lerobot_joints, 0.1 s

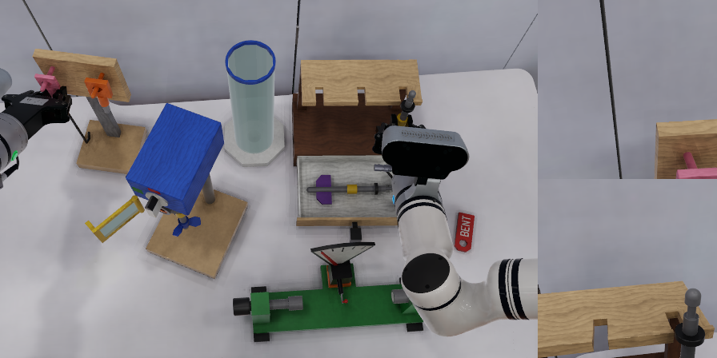R joints 57 93 12 82 -5 -71 -56, 531 -202 149, 87 -14 -47, -16 -99 0, 16. L joints -53 -65 -17 -60 -2 0 78, 600 300 196, 78 -19 -60, -24 -97 0, 14. Camera 133 33 914, 39 -4 -92, -9 -100 0
{"right_j1.pos": 56.7, "right_j2.pos": 92.7, "right_j3.pos": 11.9, "right_j4.pos": 82.1, "right_j5.pos": -5.0, "right_j6.pos": -71.2, "right_j7.pos": -56.4, "right_grip.pos": 29, "left_j1.pos": -53.3, "left_j2.pos": -65.3, "left_j3.pos": -16.9, "left_j4.pos": -60.5, "left_j5.pos": -2.3, "left_j6.pos": 0.1, "left_j7.pos": 77.7, "left_grip.pos": 26}

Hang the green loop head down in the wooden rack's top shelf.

{"right_j1.pos": 56.6, "right_j2.pos": 92.8, "right_j3.pos": 11.8, "right_j4.pos": 82.0, "right_j5.pos": -5.1, "right_j6.pos": -71.1, "right_j7.pos": -56.3, "right_grip.pos": 1, "left_j1.pos": -53.3, "left_j2.pos": -65.3, "left_j3.pos": -16.9, "left_j4.pos": -60.5, "left_j5.pos": -2.3, "left_j6.pos": 0.1, "left_j7.pos": 77.7, "left_grip.pos": 0}
